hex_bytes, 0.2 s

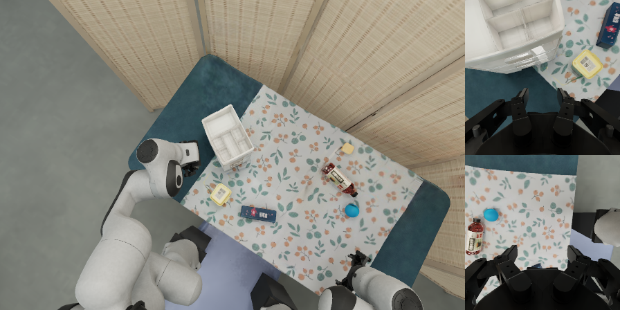R 381 925 -223, 2 100 -1, -52 0 -86, 85. L -151 1028 164, 26 96 7, 17 3 -99, 50. Camera 1241, 0 98 18, 100 0 0

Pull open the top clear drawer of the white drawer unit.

8008008008008008000057B56EB9348878AB5FE78A
